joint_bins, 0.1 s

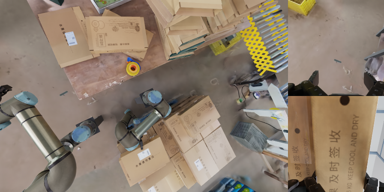R joints 196 0 115 -288 -32 84, -459 -31 197, -96 27 -5, -5 0 100, 73. L joints 100 -104 109 -114 -84 -195, 433 569 630, 31 16 -94, 44 -90 -1, 86. Camera 79 -13 1509, -3 -22 -97, -43 -88 21

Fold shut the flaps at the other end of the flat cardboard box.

128 132 123 124 128 134 147 128 128 128 128 128 128 254
